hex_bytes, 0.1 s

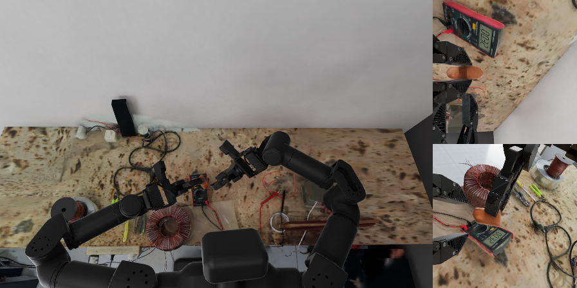R 23 1054 343, -61 78 -14, 41 45 79, 51. L -51 1063 346, 64 63 44, 66 -75 12, 25. Camera 1257, 2 89 45, 100 -2 0

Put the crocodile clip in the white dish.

7158E47787C678F73D8607FA7F375B8857D482FFFF
